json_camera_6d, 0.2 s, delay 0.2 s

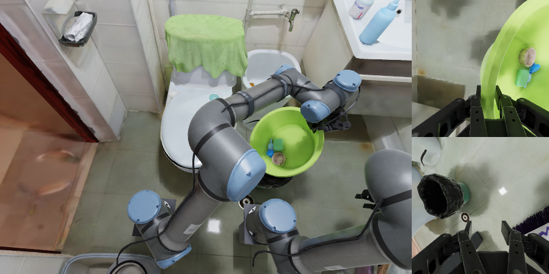R 682 281 986, -35 18 92, 66 74 11, 53. L 481 -32 970, 13 48 87, -99 15 6, 25. Camera 1427, 2 -49 -87
{"right": {"position": [0.682, 0.281, 0.986], "rotation": [0.661, -0.647, 0.380, 0.664, 0.740, 0.105], "gripper": 0.053}, "left": {"position": [0.481, -0.032, 0.970], "rotation": [0.102, 0.865, -0.492, -0.987, 0.151, 0.060], "gripper": 0.025}}

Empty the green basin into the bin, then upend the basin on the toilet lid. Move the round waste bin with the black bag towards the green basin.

{"right": {"position": [0.682, 0.281, 0.986], "rotation": [0.662, -0.646, 0.379, 0.662, 0.742, 0.108], "gripper": 0.052}, "left": {"position": [0.572, 0.011, 1.027], "rotation": [-0.047, 0.867, -0.495, -0.935, 0.135, 0.326], "gripper": 0.000}}
